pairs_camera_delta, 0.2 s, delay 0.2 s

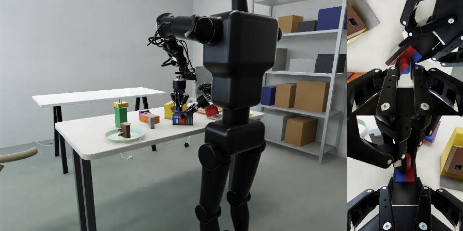R 53 -1 1358, -81 55 20, 9 -22 97, 45. L 31 -39 1351, 0 97 23, 64 18 -75, 19. Camera 369, 0 -97 -23

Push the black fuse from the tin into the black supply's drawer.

R: position x=+0 y=+0 z=+0 grip=-45 | L: position x=+0 y=+12 z=+3 rotation rx=+0.0 ry=+0.2 rz=+0.1 grip=-19
